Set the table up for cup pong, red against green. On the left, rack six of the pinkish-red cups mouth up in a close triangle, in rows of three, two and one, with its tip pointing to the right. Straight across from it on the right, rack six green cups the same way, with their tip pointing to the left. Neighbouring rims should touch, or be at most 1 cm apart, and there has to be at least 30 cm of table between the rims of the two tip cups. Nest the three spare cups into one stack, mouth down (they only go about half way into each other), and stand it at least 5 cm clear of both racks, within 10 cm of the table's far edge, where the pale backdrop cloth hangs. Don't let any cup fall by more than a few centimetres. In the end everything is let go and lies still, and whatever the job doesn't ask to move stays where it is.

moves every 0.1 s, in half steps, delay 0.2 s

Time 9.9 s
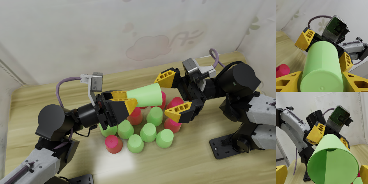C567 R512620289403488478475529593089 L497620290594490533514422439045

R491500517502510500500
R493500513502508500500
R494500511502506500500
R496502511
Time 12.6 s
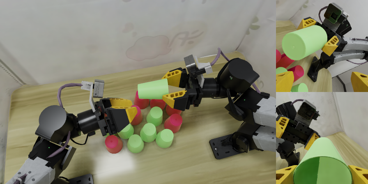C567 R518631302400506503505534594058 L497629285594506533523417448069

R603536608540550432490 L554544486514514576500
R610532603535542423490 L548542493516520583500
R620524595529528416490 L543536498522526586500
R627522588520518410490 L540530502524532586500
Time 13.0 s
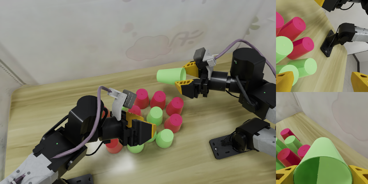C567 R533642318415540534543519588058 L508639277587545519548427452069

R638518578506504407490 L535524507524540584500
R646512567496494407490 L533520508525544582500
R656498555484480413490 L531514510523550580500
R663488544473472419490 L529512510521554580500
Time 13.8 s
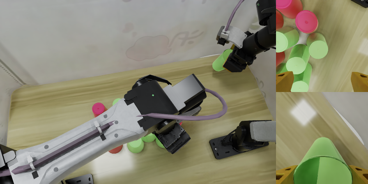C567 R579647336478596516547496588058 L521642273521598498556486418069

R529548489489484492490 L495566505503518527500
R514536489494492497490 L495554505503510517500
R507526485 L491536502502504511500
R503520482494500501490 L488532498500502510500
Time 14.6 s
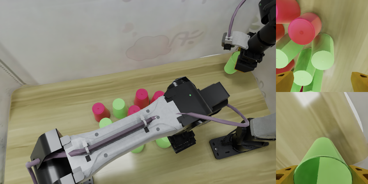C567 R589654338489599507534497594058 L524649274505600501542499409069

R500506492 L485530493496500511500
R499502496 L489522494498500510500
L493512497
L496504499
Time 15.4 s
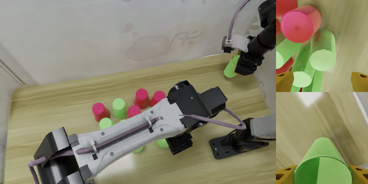C567 R589656336488599504535500594058 L523653274500600500542500409069

hold
R500508502 L500510500
R500516502 L500520500
R500530500 L500542500
R500540500 L502558500498500500500
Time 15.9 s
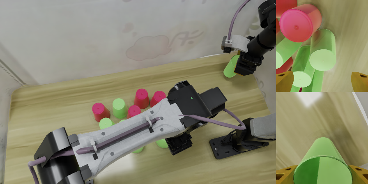C567 R589657336488599504535500594058 L522654273499600499542500409069

R498538498 L498556498
R499532496 L500548498
R499522496 L502528498
R499514496 L504512501
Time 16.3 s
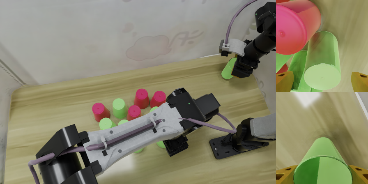C567 R589662336488599506535498594058 L521663273498600499542500409069

R500510498 L504502501
R500508500 L506500501
R500508500 L506500501
R500508500 L508498502
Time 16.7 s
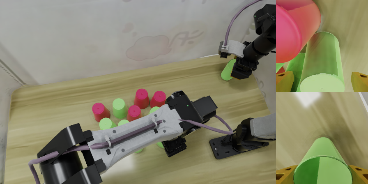C567 R589663336488599506535499594058 L521666273497600498542500409069

R500508500 L508498502
R500506500 L506498501
L504498501
hold
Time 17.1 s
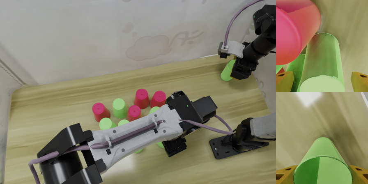C567 R589664336488599505535500594058 L521666273498600499542500409069

hold
R502478513504500499520 L511486504503500494465
R502456523511500498520 L521476508504500491465
R492428521514500503513 L518448510504500489483
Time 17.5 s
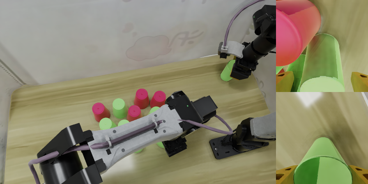C567 R589664336488599504535500594061 L522666273498600499542500409061

R481406515515502505500 L518420510507500487490
R452418485522510514500 L515382507503498484490
R430432462530518524500 L509354504502496480490
R393466432536524544500 L503362494499494465490
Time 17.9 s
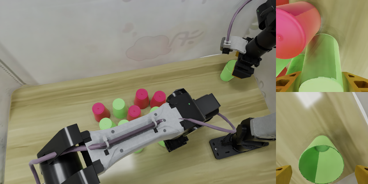C567 R589658337487599505535500594077 L523663274499600499542500409045

R371496422539528561500 L490382488495492452490
R358502411534522578500 L479410484492490435490
R357494407525518591500 L474440479489490422490
R363478410511506598510 L466456475488494416490
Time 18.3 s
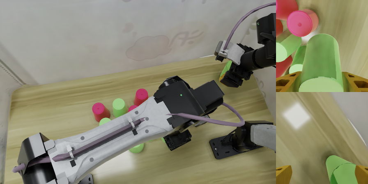C567 R573653328470589533544483588077 L522645273515599499543493410045

R367468411500494602510 L463460472489498412490
R375456412486480601505 L460456478495502411490
R382450408475466597500 L454454483501506411490
R394446408465454587500 L447452498511508414490
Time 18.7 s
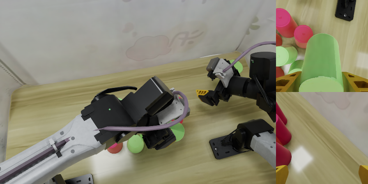C567 R551650316433556548550487586086 L518639274559581504541474413045

R404444406459446575500 L439450508520510416490
R420444411456442559500 L428448523531510427490
R431452417452438546500 L421448529539510436490
R437444428457438532500 L428456525535510456490
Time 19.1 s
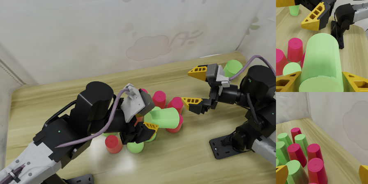C567 R535640307407521530531504595086 L510633279588546515531470410045

R439434435460438525500 L438470516528512471490
R448452445467448514500 L465482501518512483490
R454462454472458509500 L483494491505512493490
R469478473479474504500 L495502485496510497490
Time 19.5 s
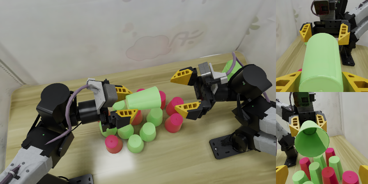C567 R522629296400497492492521598086 L496625289596512525526488404045

R478478490487488502500 L496498491498506498490
R486476499493496503500 L497498493
R490472500 L497498495
R491474502 L496498497
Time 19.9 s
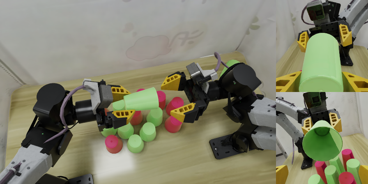C567 R518629292402495480479531593086 L496625288597510521522488403045

R491474502 L496498497
R492474500
R492474500
R494478501
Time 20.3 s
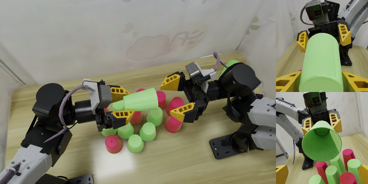C567 R518629292402495479479532592086 L495625288597509521522488403045

R497484504
R499490504
R500494502
R500496502
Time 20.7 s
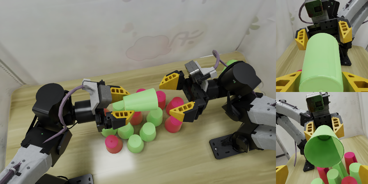C567 R517626291403494478477532592086 L495625288598509520521487403045

hold
hold
hold
hold
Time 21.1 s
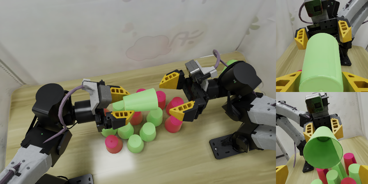C567 R517626292403493479478531592086 L495625288598509520521487403045

hold
R492498498502500498500
R484496497
R468494496
R454496495503502496500
R451504499499504494500
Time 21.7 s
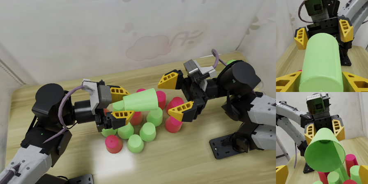C567 R516625291403493478477531592086 L495624288598509520521487403045

R455508503499506494500
R470512506499506496500
R482514509499506496500
R490514508499504496500
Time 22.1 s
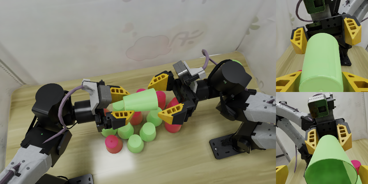C567 R508622288403494476475531592086 L495624288598509520521487403045

R495512505
R495512505
R497512504
R497512504
